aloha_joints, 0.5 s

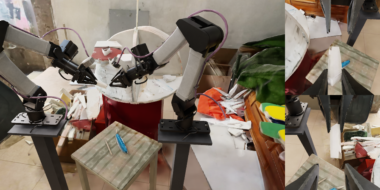R joints 47 78 30 13 -36 -24, 164 9 726, 2 89 -46, 100 -1 2, 34. L joints -23 65 31 -25 50 49, 171 98 724, 1 -83 -55, -100 -4 4, 17. Camera -647 -187 1158, 85 6 -52, 7 -100 0
[-0.400, 1.138, 0.540, -0.431, 0.869, 0.853, 0.19, 0.821, 1.361, 0.522, 0.227, -0.633, -0.412, 0.37]

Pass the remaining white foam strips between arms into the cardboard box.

[-0.160, 1.217, 0.539, -0.475, 0.893, 1.023, 0.00, 0.727, 1.253, 0.498, 0.047, -0.689, -0.487, 0.39]
